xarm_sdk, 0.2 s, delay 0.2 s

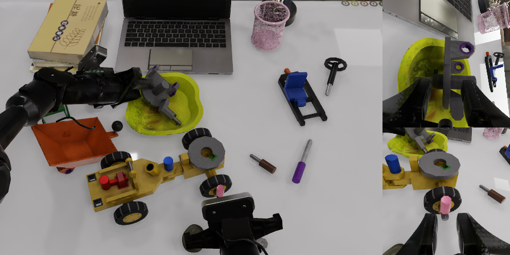R 283 -102 68, 87 10 -48, 17 -98 9, 20. L 561 67 63, 46 -70 -55, -9 -65 75, 33. Camera 6 -37 726, 56 -1 -83, -1 -100 0
right.set_servo_cartesian([283.1, -102.1, 67.6, 169.0, -60.7, 19.4])
right.set_gripper_position(192)
left.set_servo_cartesian([560.9, 66.9, 62.6, 126.2, -21.3, 18.4])
left.set_gripper_position(315)

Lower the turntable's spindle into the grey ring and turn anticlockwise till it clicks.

right.set_servo_cartesian([283.1, -102.0, 67.6, 169.0, -60.7, 19.4])
right.set_gripper_position(184)
left.set_servo_cartesian([562.3, 64.0, 58.8, 126.2, -21.4, 18.5])
left.set_gripper_position(0)
